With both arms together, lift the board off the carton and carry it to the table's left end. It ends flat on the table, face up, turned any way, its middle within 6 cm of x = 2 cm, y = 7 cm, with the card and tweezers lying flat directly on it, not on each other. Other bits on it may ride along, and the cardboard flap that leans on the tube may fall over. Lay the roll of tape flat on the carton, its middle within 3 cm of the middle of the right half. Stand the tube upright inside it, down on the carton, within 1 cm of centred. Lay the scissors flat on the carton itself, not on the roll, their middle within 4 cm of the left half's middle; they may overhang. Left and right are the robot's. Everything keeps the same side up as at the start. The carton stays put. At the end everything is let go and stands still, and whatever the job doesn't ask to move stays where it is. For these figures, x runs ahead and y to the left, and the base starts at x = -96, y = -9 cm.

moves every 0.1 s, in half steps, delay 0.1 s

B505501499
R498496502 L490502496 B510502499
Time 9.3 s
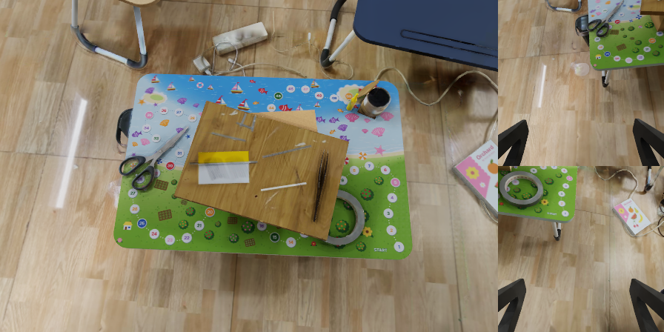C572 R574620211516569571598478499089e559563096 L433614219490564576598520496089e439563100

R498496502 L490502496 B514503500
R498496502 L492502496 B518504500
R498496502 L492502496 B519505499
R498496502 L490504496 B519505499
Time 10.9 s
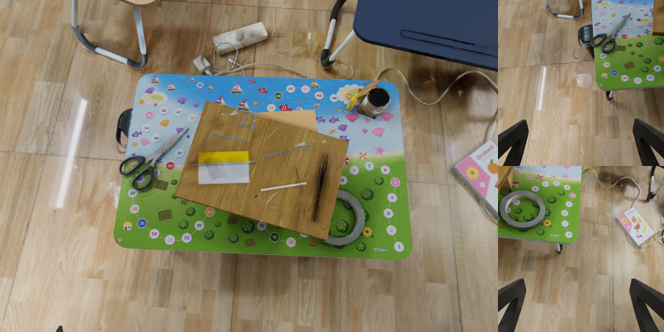C572 R571620228516569571598478499089e555563114 L430614237491564576598520496089e435563118

B519505499
B519505499
B519505499
B519505499
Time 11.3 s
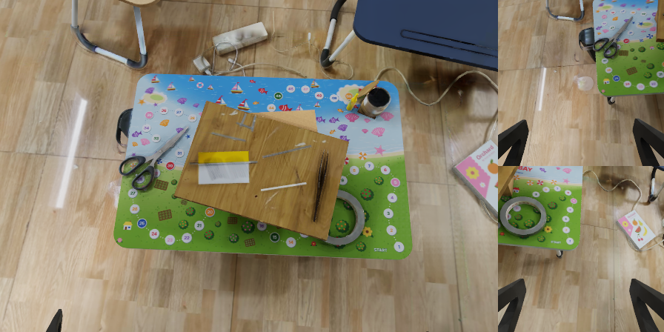C572 R570620233516569571598478499089e554563119 L429614242491564576598520495089e434563123

B519505500
B518505500
B518505499
B518505499
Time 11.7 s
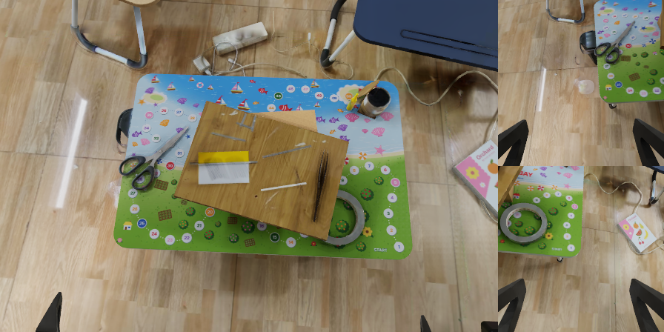C572 R569620238516569571598478499089e553563124 L428614247491564576598520495089e433563128

B519505499
B519505499
B519505499
B519505499
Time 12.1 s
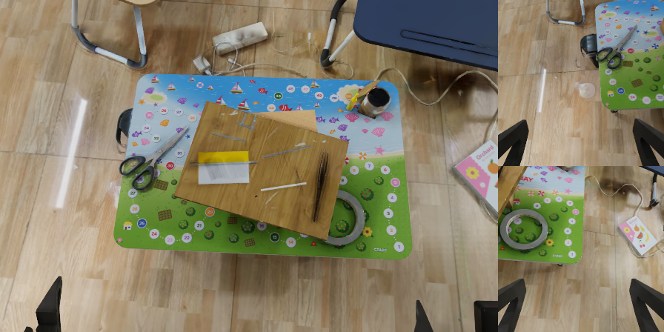C572 R568620243516569571598478499089e552563128 L428614252491564576598520495089e432563133

B519505499
B519505499
B518505500
B518505500
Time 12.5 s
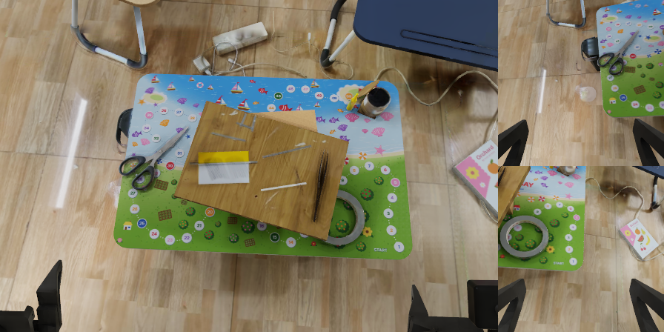C572 R567620248516569571598478498089e551563134 L427614258491564576598520495089e431563139

B518504499
B518504499
B519505499
B519505499
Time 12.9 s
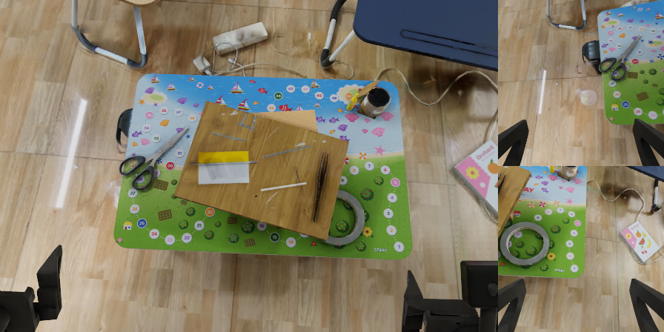C572 R567620252517569571598478498089e550563138 L426614262491564576598520495089e430563143

B519505499
B519505499
B519505500
B519505500
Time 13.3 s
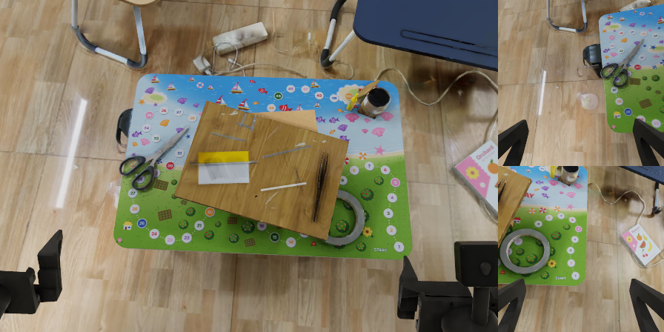C572 R566620257517569571598478498089e549563143 L425614267491564576598520495089e430563148

B519505499
B518505499
B518505499
B518505499
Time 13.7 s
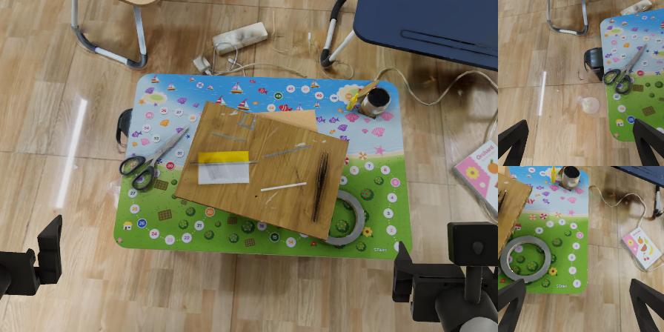C572 R565620262517569571598478498089e548563148 L424614272491564576598520495089e429563153

B518505499
B519505499
B519505499
B519505499
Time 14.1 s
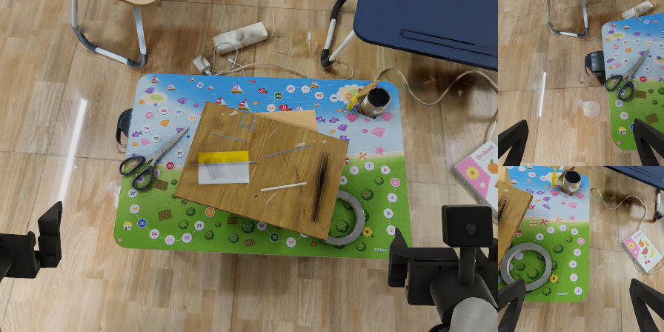C572 R564620267517569571598478498089e547563152 L424614277491564576598520495089e428563158

B519505499
B519505500
B519505500
B518505499
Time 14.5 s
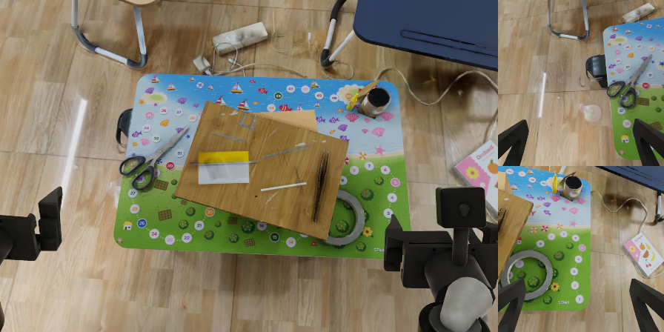C572 R564620272517569571598478498089e547563157 L423614282492564576598520494089e427563163

B518505499
B518505499
B518505499
B519505499
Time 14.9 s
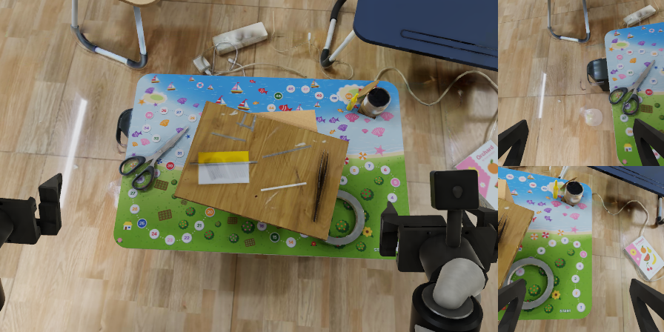C572 R563620276517569571598478498089e546563162 L422614287492564577598520494089e426563168

B519505499
B519505499
B519505500
B519505500
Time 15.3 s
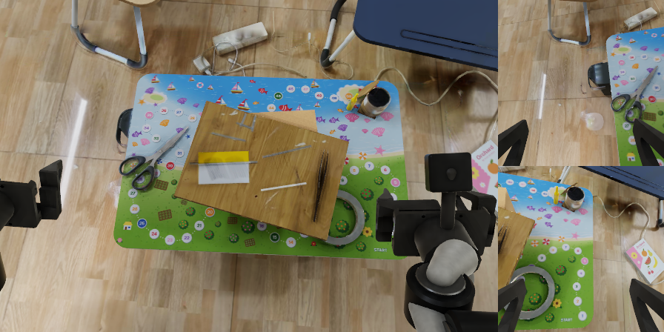C572 R562620281517569571598478498089e545563167 L421614292492564577598520494089e425563173

B518505499
B518504499
B518504499
B519505499
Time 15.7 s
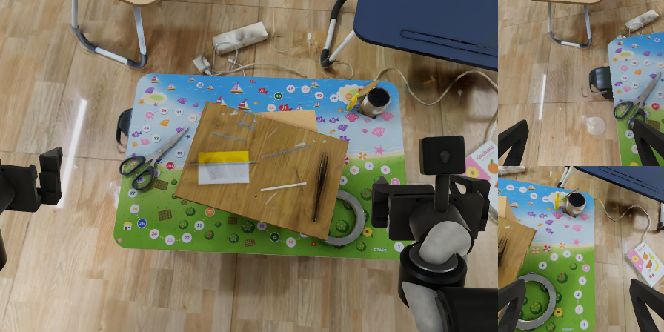C572 R561620286517569571598478497089e544563172 L421614297492564577598520494089e424563178

B519505499
B519505499
B519505499
B519505500
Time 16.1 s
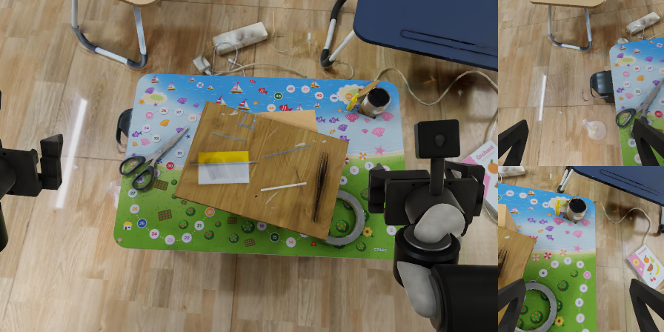C572 R561620291517569571598478497089e543563176 L420614302492564577598520494089e423563183

B518505500
B518505499
B518505499
B519505499
